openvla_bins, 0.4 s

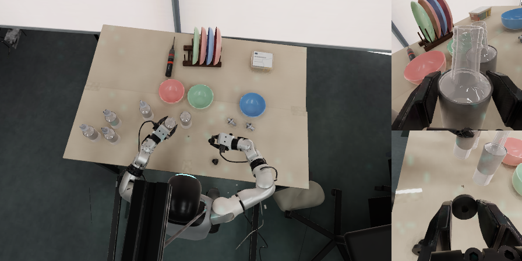R 78 47 1288, -84 -11 54, 26 -94 22, 28. L -112 -39 1311, 60 -67 44, 73 68 6, 53. Camera 1367, 0 -29 -96

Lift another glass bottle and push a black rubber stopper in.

119 120 102 132 138 114 48 146 142 124 127 107 155 132
